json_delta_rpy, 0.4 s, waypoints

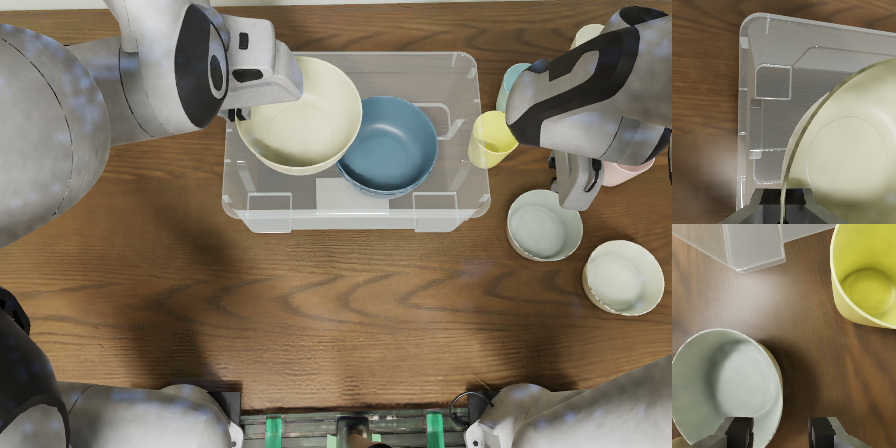R 384 -314 95, -23 3 -97, 96 -14 -23, 31. L 407 160 231, 0 -19 -98, 2 -98 19, 2. Camera 30 38 891, 32 -1 -95, 0 -100 1

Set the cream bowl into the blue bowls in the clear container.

{"right": {"position": {"x": 0.2, "y": -0.3, "z": -0.4}, "rotation": {"roll": -0.1, "pitch": 0.0, "yaw": 0.0}}, "left": {"position": {"x": 30.8, "y": -127.6, "z": -17.6}, "rotation": {"roll": -0.3, "pitch": 0.0, "yaw": 0.2}, "grip": 0.00}}
